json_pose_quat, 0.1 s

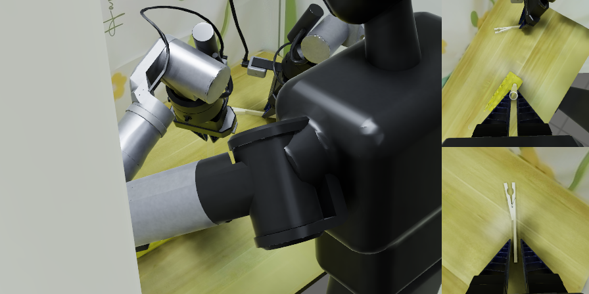R 472 -215 15, 42 27 -87, 62 -78 5, 23. L 336 60 207, 23 -36 -90, -85 -53 0, 14. Camera -439 667 1198, 54 -44 -72, -63 -77 0
{"right": {"position": [0.472, -0.215, 0.015], "rotation": [0.060, -0.910, -0.324, -0.251], "gripper": 0.023}, "left": {"position": [0.336, 0.060, 0.207], "rotation": [0.105, 0.855, -0.471, 0.191], "gripper": 0.014}}

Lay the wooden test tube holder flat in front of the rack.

{"right": {"position": [0.474, -0.211, 0.012], "gripper": 0.000}, "left": {"position": [0.335, 0.061, 0.179], "rotation": [0.105, 0.855, -0.472, 0.189], "gripper": 0.000}}
